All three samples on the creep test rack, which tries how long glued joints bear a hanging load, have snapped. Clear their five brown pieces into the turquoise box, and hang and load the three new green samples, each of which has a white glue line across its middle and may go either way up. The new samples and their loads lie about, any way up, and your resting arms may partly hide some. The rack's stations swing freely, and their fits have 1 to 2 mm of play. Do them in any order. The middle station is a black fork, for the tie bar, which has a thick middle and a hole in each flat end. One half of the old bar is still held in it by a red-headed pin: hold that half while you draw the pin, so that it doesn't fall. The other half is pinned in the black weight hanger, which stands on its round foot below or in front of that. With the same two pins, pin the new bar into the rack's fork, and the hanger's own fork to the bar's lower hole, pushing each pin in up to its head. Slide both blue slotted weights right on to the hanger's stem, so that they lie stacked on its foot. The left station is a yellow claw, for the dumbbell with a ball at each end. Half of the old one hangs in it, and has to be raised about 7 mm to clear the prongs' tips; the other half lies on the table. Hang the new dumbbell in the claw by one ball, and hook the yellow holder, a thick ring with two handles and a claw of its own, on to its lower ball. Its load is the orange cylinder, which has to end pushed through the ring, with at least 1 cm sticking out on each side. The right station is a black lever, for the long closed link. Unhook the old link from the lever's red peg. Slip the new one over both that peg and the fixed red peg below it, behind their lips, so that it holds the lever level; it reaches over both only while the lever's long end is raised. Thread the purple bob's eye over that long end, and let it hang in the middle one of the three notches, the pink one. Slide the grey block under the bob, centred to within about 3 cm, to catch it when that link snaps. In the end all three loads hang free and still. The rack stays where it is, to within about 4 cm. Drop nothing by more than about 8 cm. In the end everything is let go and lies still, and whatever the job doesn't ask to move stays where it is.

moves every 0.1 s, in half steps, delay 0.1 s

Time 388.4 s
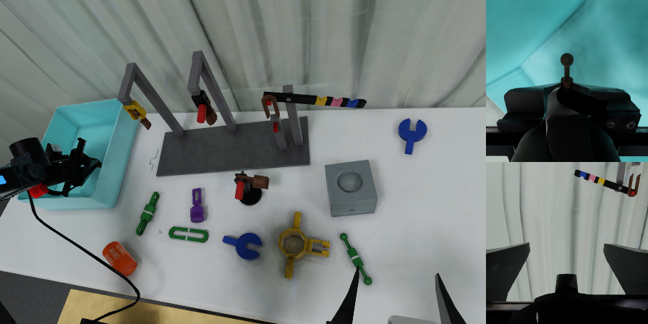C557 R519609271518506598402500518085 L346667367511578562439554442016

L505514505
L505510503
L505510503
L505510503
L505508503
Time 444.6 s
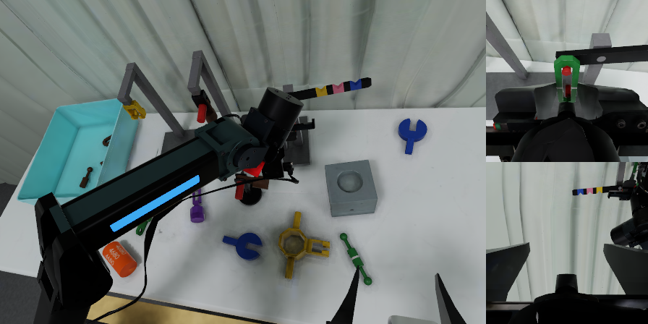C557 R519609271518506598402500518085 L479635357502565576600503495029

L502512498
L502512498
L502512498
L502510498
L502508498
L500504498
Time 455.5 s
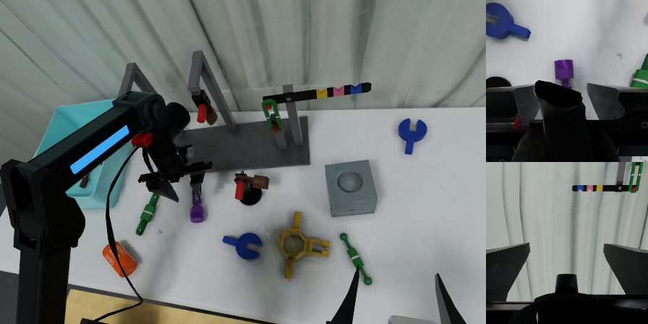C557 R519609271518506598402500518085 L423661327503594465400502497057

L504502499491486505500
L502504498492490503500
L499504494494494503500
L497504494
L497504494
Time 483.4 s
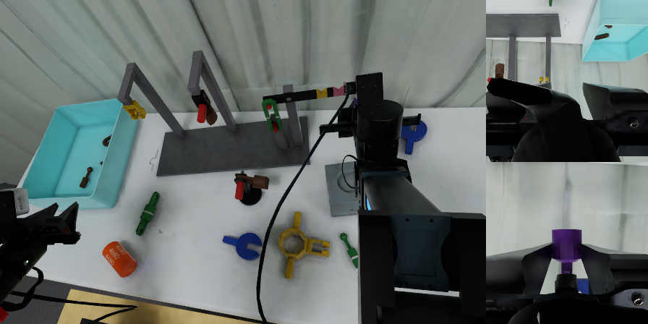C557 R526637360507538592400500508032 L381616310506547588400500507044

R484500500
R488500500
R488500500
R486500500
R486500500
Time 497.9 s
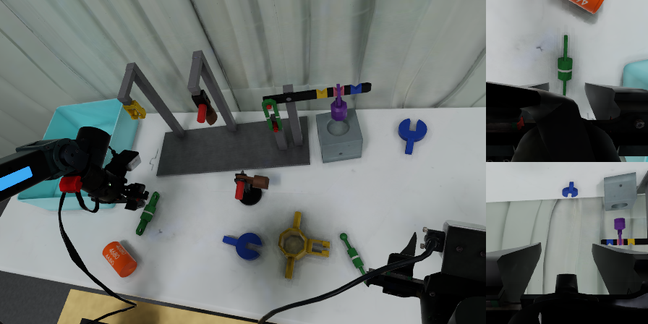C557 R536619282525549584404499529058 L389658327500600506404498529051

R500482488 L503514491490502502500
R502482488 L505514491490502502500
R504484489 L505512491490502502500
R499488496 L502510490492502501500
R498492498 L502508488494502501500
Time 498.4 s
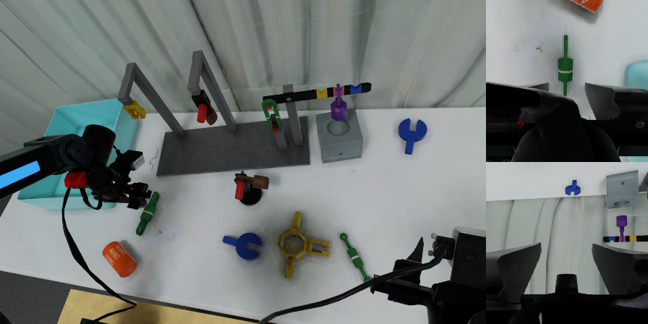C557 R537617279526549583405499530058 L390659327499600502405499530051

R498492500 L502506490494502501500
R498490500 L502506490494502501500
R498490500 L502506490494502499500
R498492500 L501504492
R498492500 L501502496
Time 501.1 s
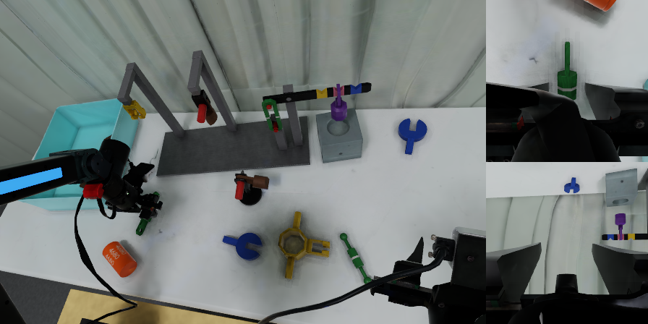C557 R537616279526548584404500529058 L390672325500600499405500531051

L500502498500498502460
L500502500500498502462
L500500500500500500475
L500500500500500500475
L500500500500500500475
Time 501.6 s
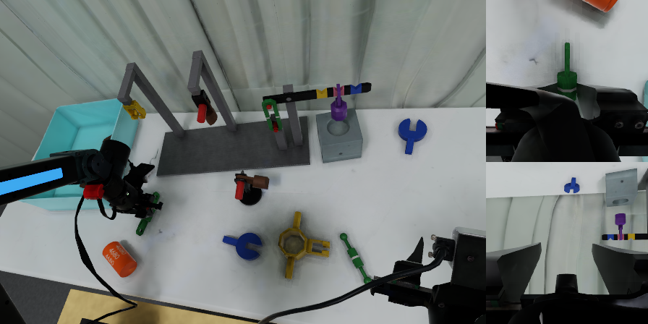C557 R537616279526548584404500529058 L390673325499600499405500531026

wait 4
L500494500
L500490500
L506482499499498492490
L510476498498496486490
L518476499494492477490
L524480498493492469490
L530486495490490463490
L531492493490490461490
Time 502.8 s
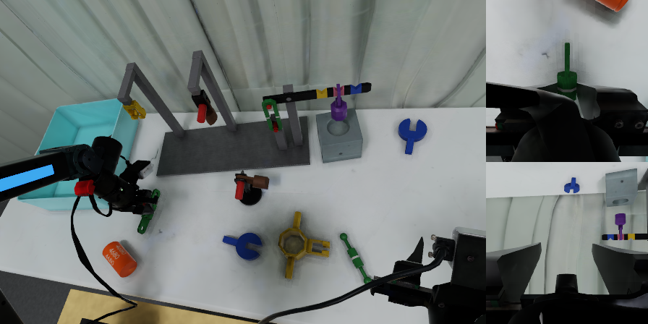C557 R537616279526548584404500529058 L393669325514599496405515527026

L531496493490490459490
L532494495490490459490
L530494495490492461490
L528496496493494467490
L522496497494496475490
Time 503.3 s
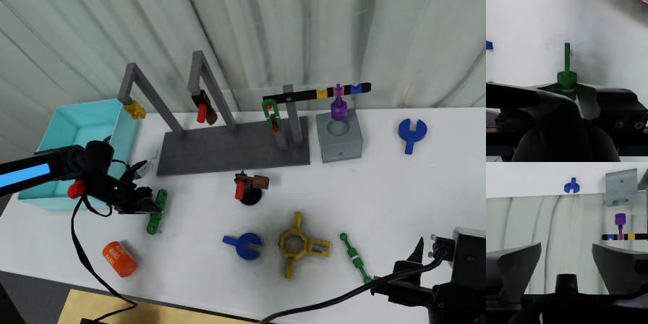C557 R537616279526548584404500529058 L399669324542590492411543516026

L518498497497496478490
L516502500497498480490
L512502500498498484490
L508504501498500490490
L504504501501500492490
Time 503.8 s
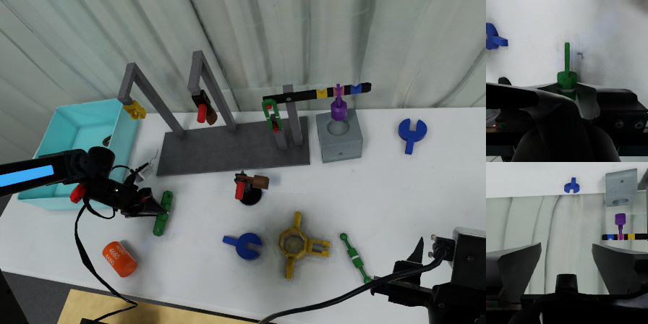C557 R537616279526548584404500529058 L402670323554584490417555511026

L504502501
hold
L502496500
L502496500
L502496500
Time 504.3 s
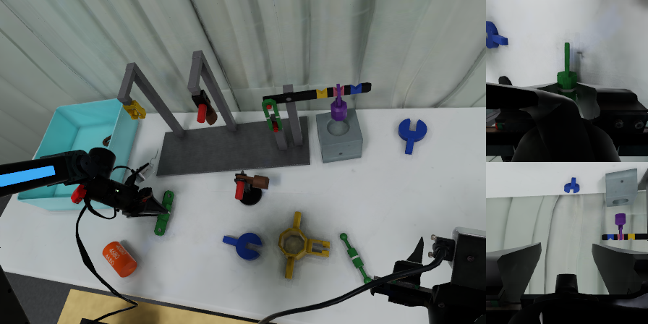C557 R537616279526548584404500529058 L403671324555583491418556512026

hold
hold
hold
hold
hold
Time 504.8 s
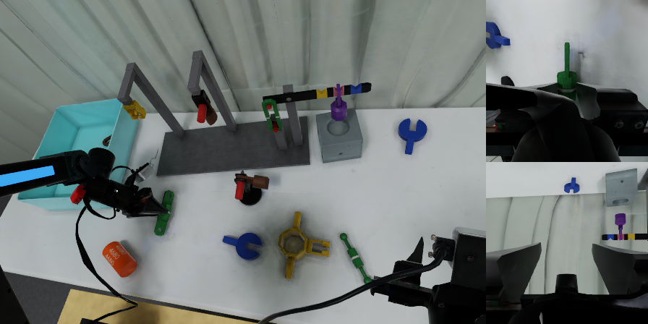C557 R537616279526548584404500529058 L403671324556582490419557512026

hold
L500502500
hold
L500506500
L500508500
L500510502502502500490
L500510500
L500508500
L500506500
L500504500
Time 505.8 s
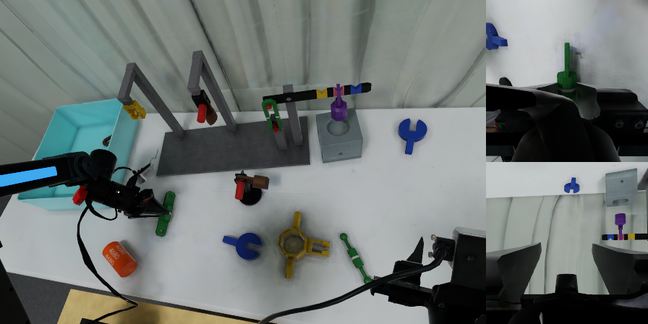C557 R537616279526548584404500529058 L403672324557582490419557513026

L500504500
L500504500
L500504500
L500504500
L500504498
L500504498
L500500500
L500500500500500500490
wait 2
R495500505504498497475 L500500500500500500514
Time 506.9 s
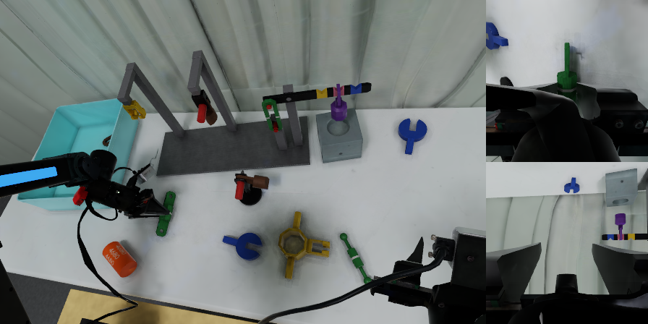C557 R537616279526548584404500529058 L403672324557581491420558512026

R488500512505494493475 L500500500500500500509
R475500524510488486485 L498498500500500500507
R467498533513482482500 L496492501
R460498542519478477500 L488482500
R455494547522476472500 L480472503
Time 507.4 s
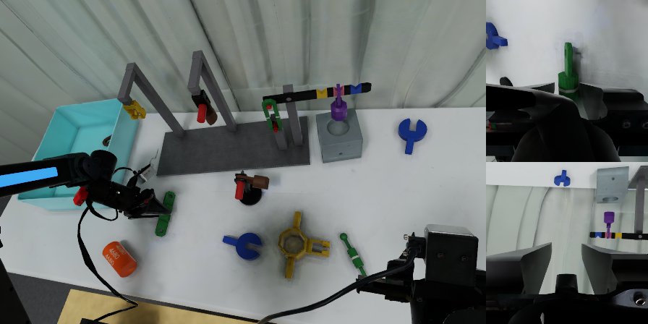C557 R531617283521541589402506520034 L403672324557581490420558513035

R451492550524476470500 L477458508504500499500
R451488550526476470500 L477448512508500499500
R453488550526476472500 L491448518517500495517
R451486550526474472500 L503452522525500494517
R449486550526474472500 L525458529535502491510
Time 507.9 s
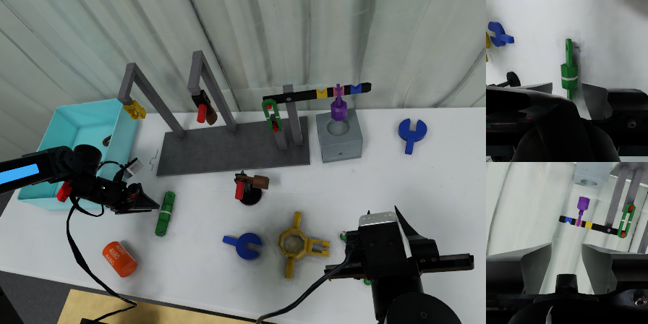C557 R518618296506522597404527500034 L399663326558582497420557517050

R445488549526472470500 L536460535543502489500
R444490547526472472500 L544462540547502489500
R444488547528472471500 L545460544547500487500
R444488547528472471500 L543460544547500487500
R444490547526472472500 L543458544547500487500
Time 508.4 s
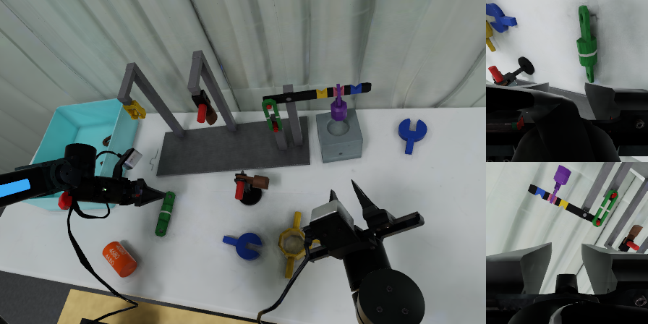C557 R507619306489507599412546487034 L406658331562576519423554535051

R442492545524472472500 L543456544547500487500
R442498543522472472500 L545454544549500487500
R442502543522472472500 L543454542549500489500
R444506543520472471500 L543452542549502489500
R444508543520472471500 L543450544549502489500
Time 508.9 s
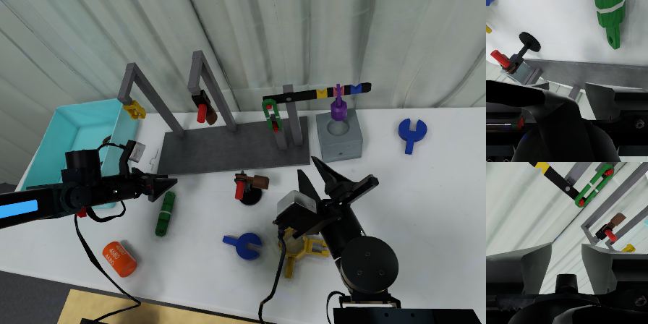C557 R495617318467493594429567480034 L416652338567561542427544552051

R444510541520472473500 L543450542551500488500
R442512541518472473500 L541454540549500489500
R442512541518472473500 L539456541549500489500
R442516543516472471500 L539454541549500489500
R444522543514472472500 L538454537549500489500
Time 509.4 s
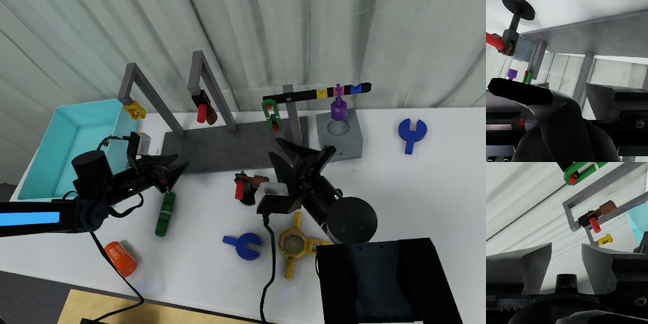C557 R482617329444486582450585481034 L425645346572538559431527567051

R442522543514472472500 L538454537549500489500
R444524541514472472500 L538452535549500489500
R442526541514472472500 L535452533545500489500
R444528543512472472500 L533454529543500489500
R447528538510474474500 L521464521531500491500
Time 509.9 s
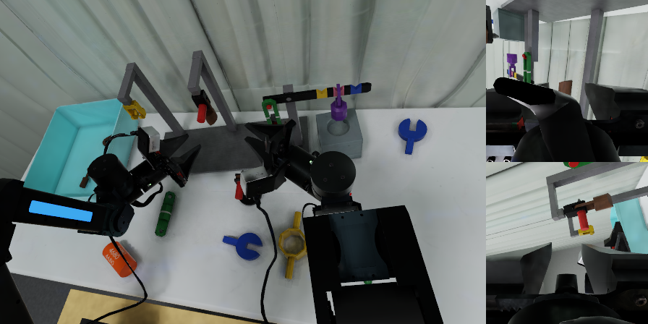C557 R469617340425488565474596488034 L434639354574512566433507574051

R454528533509478476500 L512474512519498493500
R461528526505482481500 L505478509511498494500
R469528521502486484500 L505486505508498497500
R474526518500488488500 L503488504
R478524515498490490500 L501490504
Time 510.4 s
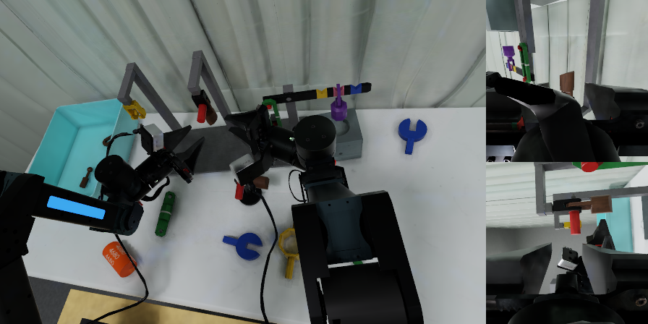C557 R460619347414494551492600497034 L437636356574502567433500574051

R481524511499492492500 L501490504
R483522509497492492500 L500492502
R489522506495494495500 L500492502
R489522508495496495500 L500494502
R487522510497494494500 L500496502
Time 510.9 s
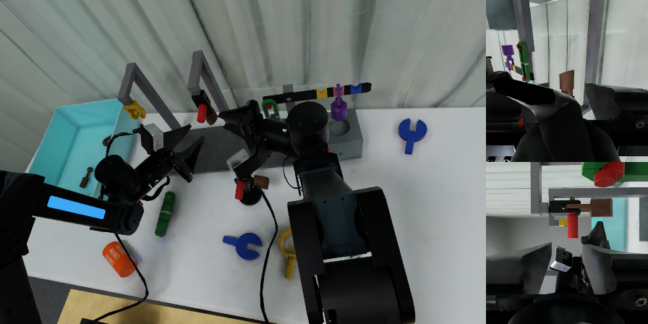C557 R457619349412497547497600500033 L437635356574501567433500574051

R485522508497494494500
R490522503493496497500
R494522501492498499500
R496520501492500499500
R498520500492500499500
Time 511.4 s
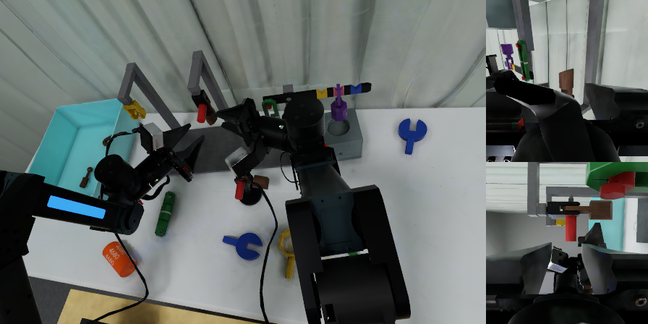C557 R456620351411499545500600502034 L437634356574501567433500574051

R498518500492500499500
R496518499494500499500
R498514500
R498510500
R500506500
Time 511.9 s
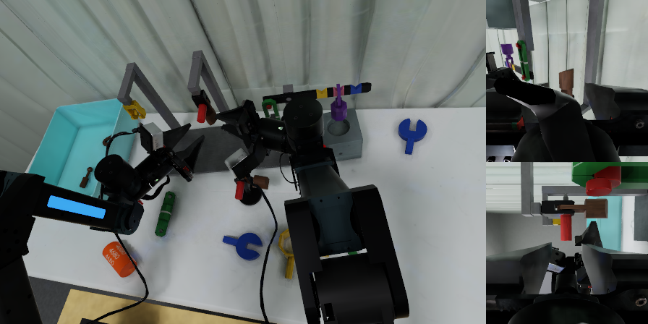C557 R455622351410500544500600500033 L437634356574501567433500574051

hold
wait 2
R494500503 L505500503
R489500506 L509498507
R475498512 L521500517
R466494517 L526502524498500498500
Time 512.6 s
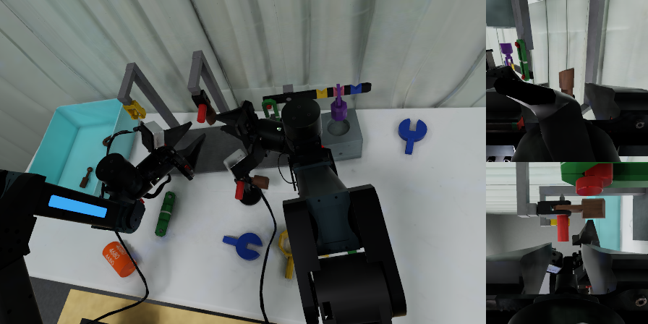C557 R454622351410501545500600499033 L438634357574500567433499574051

R474494512 L519506517
R479496511 L514506514
R481498511 L514504514
R482498513 L517504516496498499500
R483498511 L514504512
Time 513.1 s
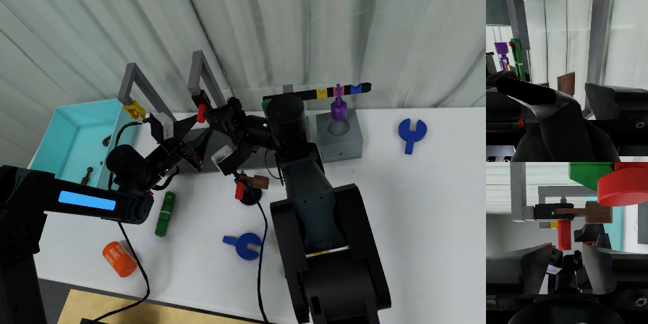C557 R448622354411501545500600499034 L443634362574499567433500574051

R489498506 L507506507
R491498505 L507504507
R489498508 L507504509
R487498508 L510504511
R489498506 L509504507
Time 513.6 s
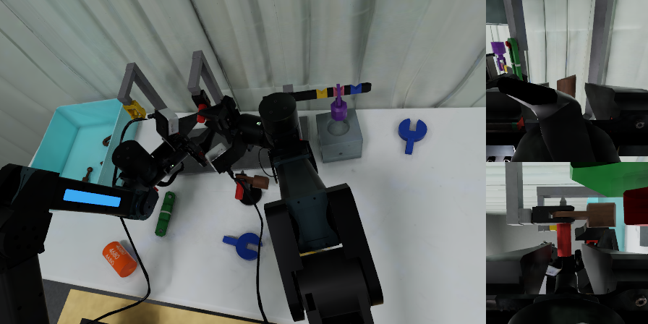C557 R445622355410501545500600499033 L445634364574499568432501574051

R493498505 L507506505
R494496503 L503504504
R498496502 L500504502
R498496502500500500466 L500504502500500500460
R500496502500500500466 L498504500500500500460
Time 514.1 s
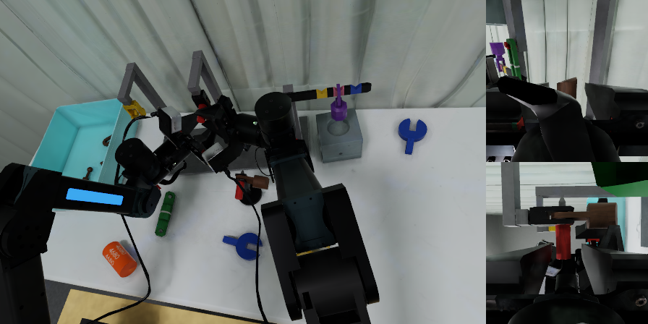C557 R444622356410501545500600499027 L447634365574500568432501574044

R500496502502500500480 L498502500500500500462
R500502500500500500485 L498500500500500500475
R500502500500500500485 L500500500500500500475
R500500500500500500485 L500500500500500500475
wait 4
R500500498
R499502496
R498500490
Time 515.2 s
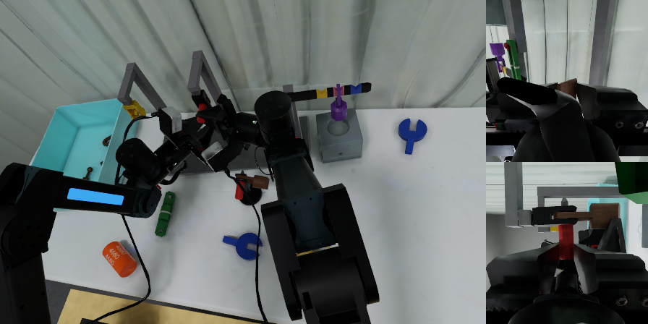C557 R444621356411501545500600500016 L447634365574500568432501574026

R500500484
R499500482
R497500480
R497500482
R497500482
